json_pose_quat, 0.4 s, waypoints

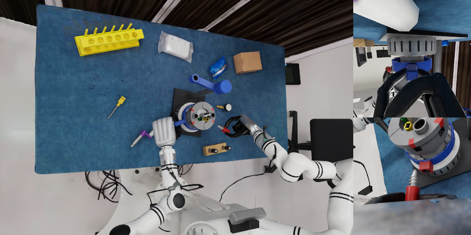R 351 -104 120, -14 72 -68, 82 -29 -49, 19, tips -10 99 115, -28 116 144, -26 72 85, -38 80 64, -56 81 57. L 383 89 72, 32 -91 -25, 94 33 2, 17, tips 22 98 108, 47 119 135, 41 79 83, 54 82 67, 68 86 54. Camera 345 507 967, 6 -42 -91, -1 -91 42
{"right": {"position": [0.351, -0.104, 0.120], "rotation": [0.380, -0.794, -0.456, -0.128], "gripper": 0.019, "thumb": [-0.010, 0.099, 0.115], "index": [-0.028, 0.116, 0.144], "middle": [-0.026, 0.072, 0.085], "ring": [-0.038, 0.080, 0.064], "little": [-0.056, 0.081, 0.057]}, "left": {"position": [0.383, 0.089, 0.072], "rotation": [0.503, 0.463, 0.642, -0.347], "gripper": 0.017, "thumb": [0.022, 0.098, 0.108], "index": [0.047, 0.119, 0.135], "middle": [0.041, 0.079, 0.083], "ring": [0.054, 0.082, 0.067], "little": [0.068, 0.086, 0.054]}}

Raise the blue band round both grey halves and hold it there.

{"right": {"position": [0.351, -0.105, 0.119], "gripper": 0.000, "index": [-0.028, 0.115, 0.144]}, "left": {"position": [0.383, 0.089, 0.074], "rotation": [0.502, 0.465, 0.642, -0.346], "gripper": 0.000, "index": [0.047, 0.118, 0.135]}}
